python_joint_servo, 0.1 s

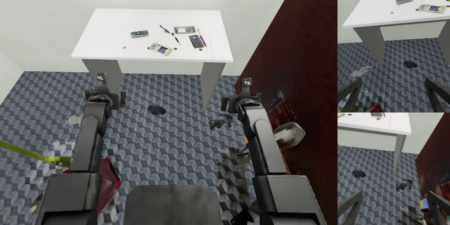R joints -5 8 0 -85 -1 0 34, 600 -265 103, 83 -7 -55, -1 -99 12, 99. L joints 6 -8 1 87 0 0 -36, 609 270 122, 84 9 -54, 2 -99 -14, 99. Torso joints 20. Base. Camera 220 27 632, 50 0 -87, 0 -100 0
right.servo_j([-0.082, 0.135, -0.002, -1.490, -0.017, 0.003, 0.593])
right.gripper.move(0.099)
left.servo_j([0.104, -0.136, 0.010, 1.514, -0.005, -0.003, -0.620])
left.gripper.move(0.099)
torso.move(0.020)
base.move(0.000, 0.000, 0.000)

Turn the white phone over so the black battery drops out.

base.move(0.001, 0.000, -0.001)
